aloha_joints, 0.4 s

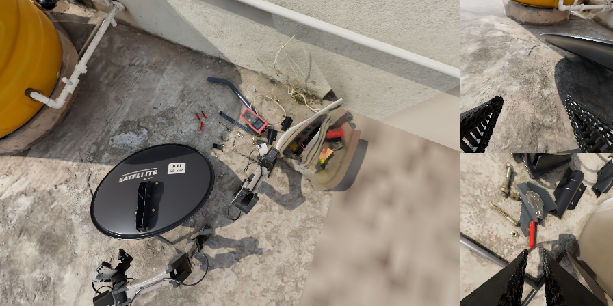R joints -81 65 33 -33 -6 -52, 54 -477 59, 16 -41 -90, -49 -82 29, 25. L joints 63 91 94 -60 50 47, 278 497 297, 83 -4 -55, -2 -100 4, 94. Camera 95 -166 1301, 12 -12 -99, -74 -68 0
[1.106, 1.590, 1.643, -1.056, 0.866, 0.821, 1.00, -1.418, 1.128, 0.581, -0.574, -0.097, -0.915, 0.27]

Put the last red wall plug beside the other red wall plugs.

[1.106, 1.590, 1.643, -1.056, 0.866, 0.821, 1.00, -1.426, 1.154, 0.542, -0.491, -0.103, -0.909, 0.28]
